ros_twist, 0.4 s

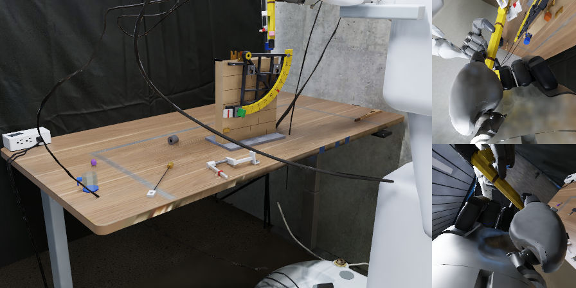R 388 64 500, 70 68 24, 72 -68 -17, 19, tips -78 -149 221, -77 -178 223, -38 -138 130, -17 -140 127, 0 -149 119. L 395 62 561, -53 -34 -78, 69 -70 -17, 20, tips -53 156 217, -54 186 219, -22 149 125, -2 151 121, 15 158 110. Camera -520 1135 496, 69 -64 -32, -68 -73 0

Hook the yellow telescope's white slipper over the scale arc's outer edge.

right_twist: {linear: {x: 0.003, y: -0.001, z: -0.002}, angular: {x: 0.00, y: 0.00, z: -0.01}}
right_gripper: {position: 0.042}
right_thumb: {thumb_x: -0.016, thumb_y: 0.027, thumb_z: 0.006}
right_index: {index_x: -0.008, index_y: -0.023, index_z: 0.005}
right_middle: {middle_x: 0.000, middle_y: 0.000, middle_z: 0.000}
right_ring: {ring_x: 0.000, ring_y: 0.000, ring_z: 0.000}
right_little: {little_x: 0.000, little_y: 0.000, little_z: 0.000}
left_twist: {linear: {x: -0.001, y: -0.001, z: 0.000}, angular: {x: 0.00, y: 0.00, z: -0.01}}
left_gripper: {position: 0.000}
left_thumb: {thumb_x: 0.000, thumb_y: 0.000, thumb_z: 0.000}
left_index: {index_x: 0.000, index_y: 0.000, index_z: 0.000}
left_middle: {middle_x: 0.000, middle_y: 0.000, middle_z: 0.000}
left_ring: {ring_x: 0.000, ring_y: 0.000, ring_z: 0.000}
left_little: {little_x: 0.000, little_y: 0.000, little_z: 0.000}
